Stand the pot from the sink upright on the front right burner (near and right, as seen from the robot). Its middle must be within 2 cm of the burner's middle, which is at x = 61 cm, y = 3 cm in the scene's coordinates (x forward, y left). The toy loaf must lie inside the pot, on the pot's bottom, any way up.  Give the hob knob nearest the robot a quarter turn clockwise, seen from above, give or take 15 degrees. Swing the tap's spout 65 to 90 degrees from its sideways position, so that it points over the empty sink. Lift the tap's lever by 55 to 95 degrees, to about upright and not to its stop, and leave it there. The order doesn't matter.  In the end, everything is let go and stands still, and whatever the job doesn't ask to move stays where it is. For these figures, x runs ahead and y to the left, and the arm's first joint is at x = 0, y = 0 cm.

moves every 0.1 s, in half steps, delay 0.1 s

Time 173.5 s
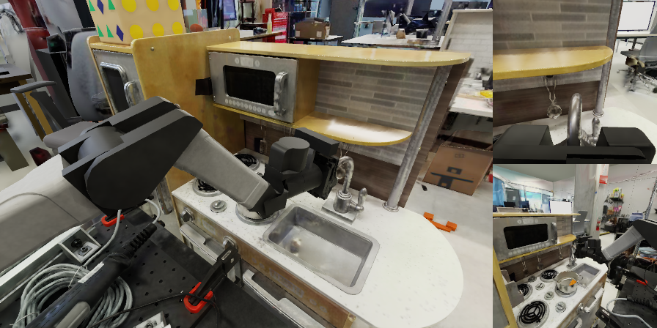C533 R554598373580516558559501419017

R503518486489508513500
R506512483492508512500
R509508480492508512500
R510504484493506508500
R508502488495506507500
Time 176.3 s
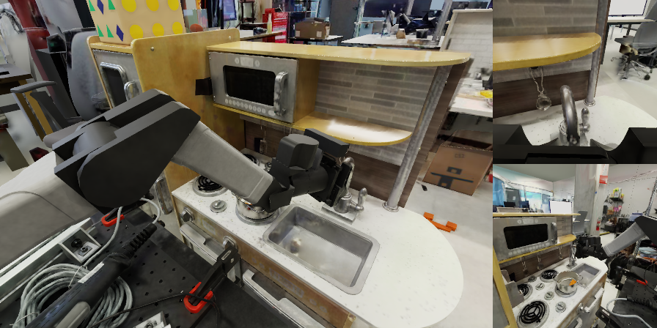C533 R554601367581528552554500416045

R420476457479488529500
R436488471483488524500
R427504473481486523505
R416518469478482526505
R399528461472480531500
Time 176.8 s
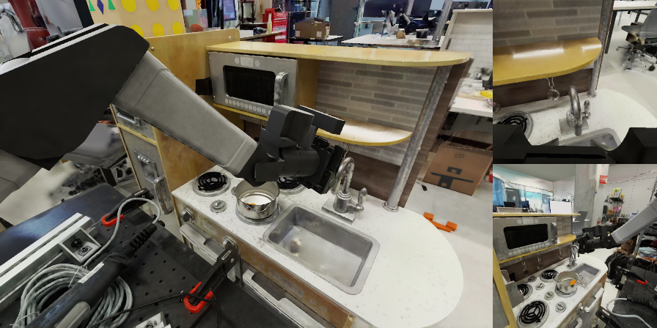C533 R543590362574539554558501419047

R399514463473478529505
R399498467474476525505
R402496470475476523500
R419508478480480521500
R424518482481482519506
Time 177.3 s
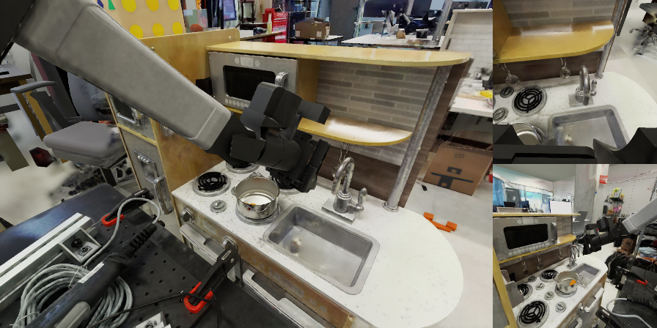C533 R529584356564554556566501425054

R427530479480482521506
R428534475480484521500
R436528478481486517500
R445522483485486514500
R450520485485488512500
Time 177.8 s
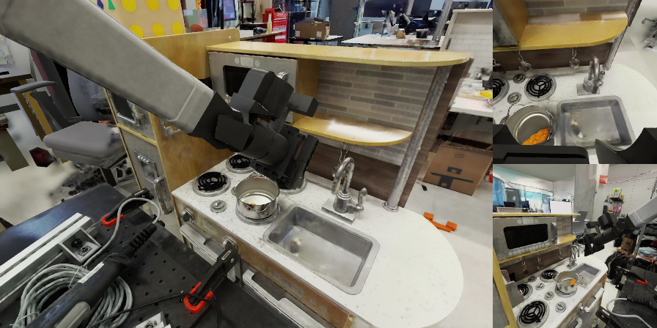C533 R521583354556561556570501429060

R454522486487488512500
R455524484487490512500
R455524484487490512500
R457524485487490512500
R462524489490490511500
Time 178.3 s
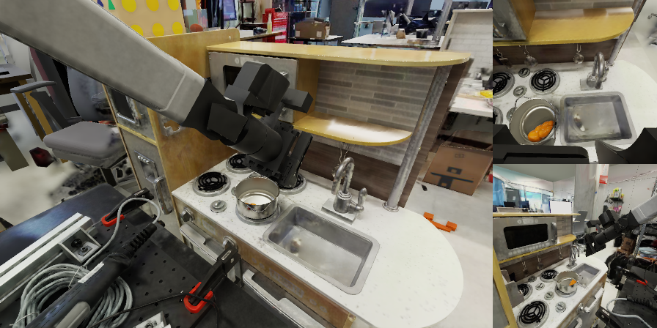C533 R517581353553564556572501431060

R467526491490492509500
R472526490491492507500
R474526491492492506500
R474526491492492506500
R475526491492494506500
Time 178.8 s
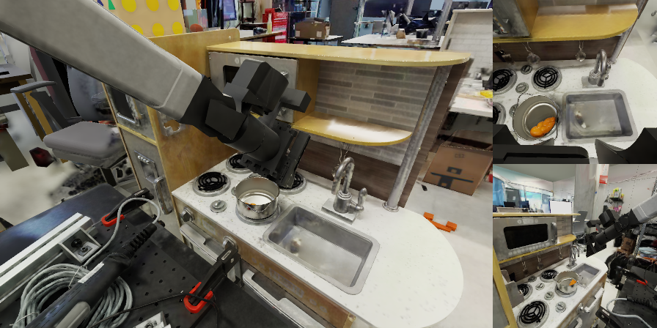C533 R515581353551566556573501432060

R479520495494494506500
R486512497497496503500
R494508498
R499504497
hold
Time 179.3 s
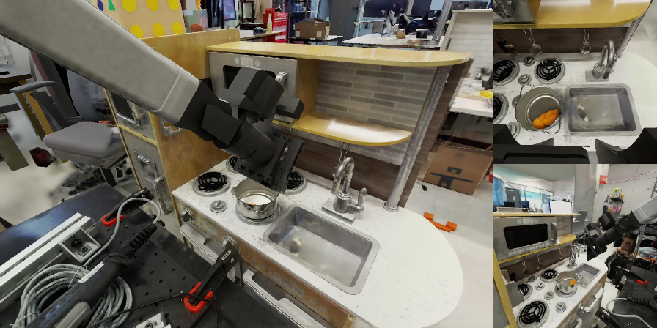C533 R512584352547569555575501434060

R504498501
R504498501
hold
hold
R504498501
R504498501
R504498501
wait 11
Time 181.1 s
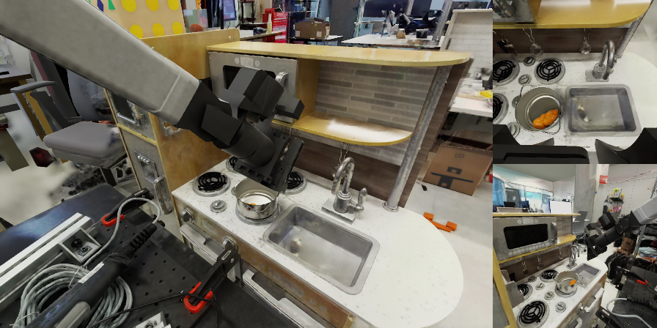C533 R512584352547568555575501434060

done
